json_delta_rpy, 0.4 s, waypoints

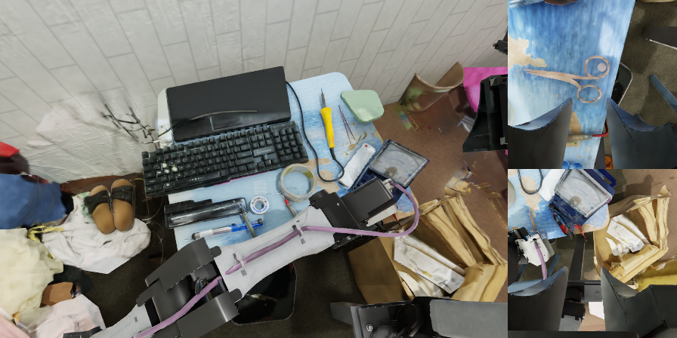R 279 -364 307, 39 -1 -92, 0 -100 1, 35. L 215 -188 23, 16 -41 -90, -94 -35 -1, 38. Camera 94 15 697, 40 -3 -92, -8 -100 0

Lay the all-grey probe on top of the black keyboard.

{"right": {"position": {"x": 2.3, "y": -1.3, "z": 1.5}, "rotation": {"roll": 0.3, "pitch": -0.4, "yaw": 0.1}, "grip": 0.42}, "left": {"position": {"x": 2.2, "y": 23.7, "z": 73.2}, "rotation": {"roll": -7.8, "pitch": 1.9, "yaw": 16.7}, "grip": 0.42}}
